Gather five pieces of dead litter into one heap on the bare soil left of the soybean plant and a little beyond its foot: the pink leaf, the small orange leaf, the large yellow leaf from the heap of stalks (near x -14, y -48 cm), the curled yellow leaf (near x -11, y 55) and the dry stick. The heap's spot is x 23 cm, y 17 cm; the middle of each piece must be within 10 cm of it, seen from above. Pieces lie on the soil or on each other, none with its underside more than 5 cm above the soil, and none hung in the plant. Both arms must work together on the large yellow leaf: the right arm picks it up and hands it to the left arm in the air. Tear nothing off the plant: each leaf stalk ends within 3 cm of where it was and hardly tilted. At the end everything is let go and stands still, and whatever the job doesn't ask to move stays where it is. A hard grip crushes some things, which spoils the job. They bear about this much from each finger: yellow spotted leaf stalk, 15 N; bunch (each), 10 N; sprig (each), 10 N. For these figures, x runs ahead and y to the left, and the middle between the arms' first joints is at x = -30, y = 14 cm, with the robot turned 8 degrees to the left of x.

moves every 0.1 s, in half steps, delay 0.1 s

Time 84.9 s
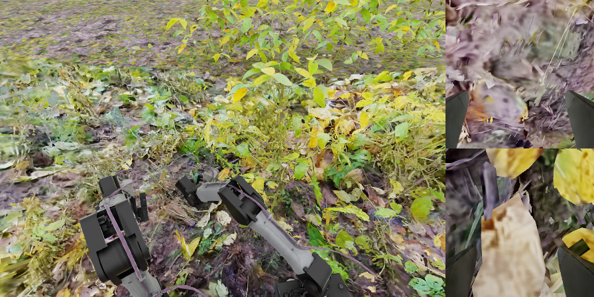C544 R490741427544545578588498452072 L415709368489588547597499525086

hold
hold
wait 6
R494480494500500502507
R491462487500500502507
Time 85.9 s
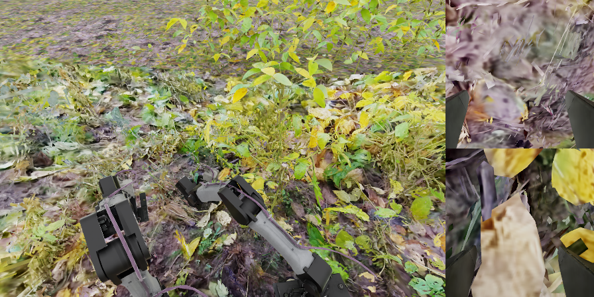C544 R490741426544545578588497452074 L415710368489588547597499525086

R481438464500500502511
R462410445504500506507
R452386416507498513500
R454378396511498517500
